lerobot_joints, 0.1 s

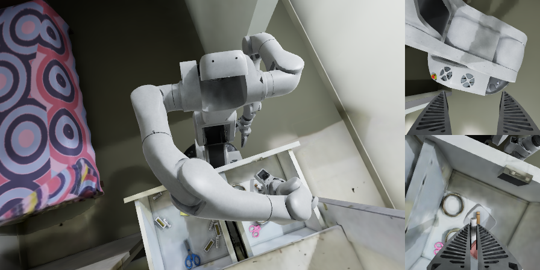R joints 35 11 -118 -79 13 43 57, 102 159 153, 1 0 -100, -54 84 -1, 12. L joints 155 -4 -4 -111 72 -6 -22, -214 184 -268, 37 -15 -92, -90 -31 -31, 119. Base. Camera 20 -102 1055, -23 3 -97, 14 99 0
{"right_j1.pos": 34.8, "right_j2.pos": 10.7, "right_j3.pos": -118.2, "right_j4.pos": -78.9, "right_j5.pos": 13.1, "right_j6.pos": 43.4, "right_j7.pos": 57.1, "right_grip.pos": 10, "left_j1.pos": 154.5, "left_j2.pos": -3.7, "left_j3.pos": -3.7, "left_j4.pos": -110.8, "left_j5.pos": 72.3, "left_j6.pos": -6.5, "left_j7.pos": -21.6, "left_grip.pos": 99, "forward.pos": 0.0, "left.pos": 0.0, "turn_left.pos": 0.0}

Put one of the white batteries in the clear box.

{"right_j1.pos": 33.6, "right_j2.pos": 12.0, "right_j3.pos": -118.2, "right_j4.pos": -77.2, "right_j5.pos": 13.1, "right_j6.pos": 43.6, "right_j7.pos": 57.3, "right_grip.pos": 0, "left_j1.pos": 154.5, "left_j2.pos": -3.7, "left_j3.pos": -3.7, "left_j4.pos": -110.8, "left_j5.pos": 72.3, "left_j6.pos": -6.5, "left_j7.pos": -21.6, "left_grip.pos": 99, "forward.pos": -0.1, "left.pos": -0.2, "turn_left.pos": 0.0}
